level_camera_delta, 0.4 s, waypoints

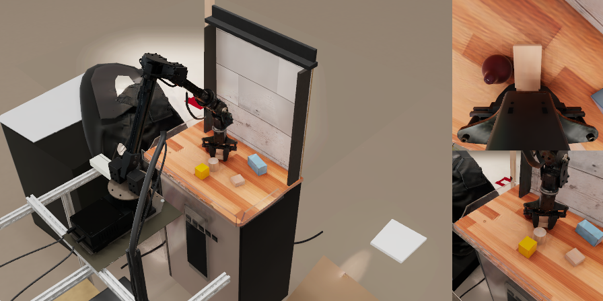R -21 960 1156, 0 100 0, 99 0 -17, 28. Camera 975, 0 63 78, 100 0 0

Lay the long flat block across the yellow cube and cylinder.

R481440474502530499489
